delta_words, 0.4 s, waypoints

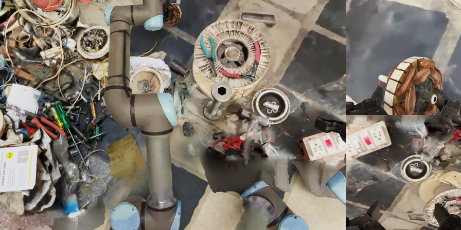R 475 868 186, 2 88 47, -100 -1 7, 87. L -57 1161 797, 21 94 28, -14 31 -94, 80. Camera 1280, -3 97 23, 100 4 0

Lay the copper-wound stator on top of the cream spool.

L right 68 up 142 near 49 cw 19 close 40
